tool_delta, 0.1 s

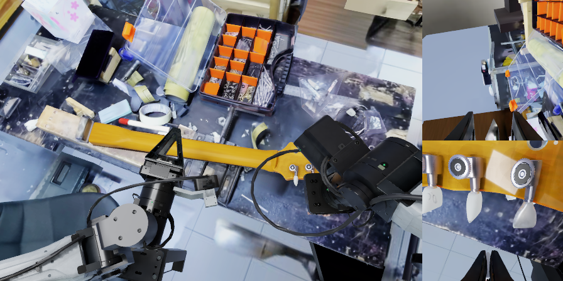R 158 588 97, -1 100 7, 100 1 4, 5. L -116 504 195, 25 3 97, -14 99 1, 30. Camera 721, -9 93 35, 100 10 0

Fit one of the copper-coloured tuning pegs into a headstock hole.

R511504483502495528495
